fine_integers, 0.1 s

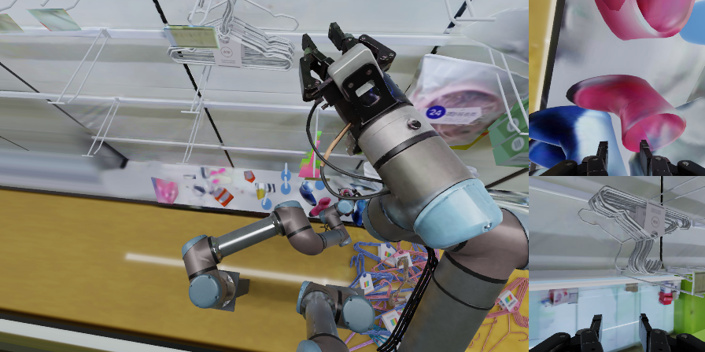R 424 -35 1608, 87 49 0, -49 87 1, 41. L 586 -390 304, 37 -31 -88, 91 29 28, 35. Camera 81 -13 1883, 37 12 -92, 12 -99 -8
42367,-3516,160828,-4002,15342,4089,4118,58602,-38994,30421,16191,20859,-197,3537

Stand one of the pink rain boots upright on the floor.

42353,-3524,160813,-3991,15336,4095,4049,59604,-38946,28405,16116,20908,-164,3502
